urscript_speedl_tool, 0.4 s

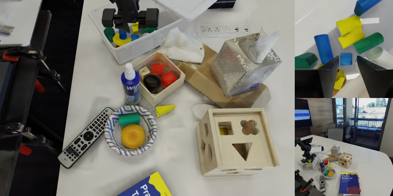R -44 568 567, 13 97 19, 99 -11 -11, 36. Camera 614, 0 89 46, 100 0 0

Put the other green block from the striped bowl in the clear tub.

speedl(in_tool([0.009, 0.003, -0.042, -0.01, -0.05, 0.36]), a=5)
rq_move(26)
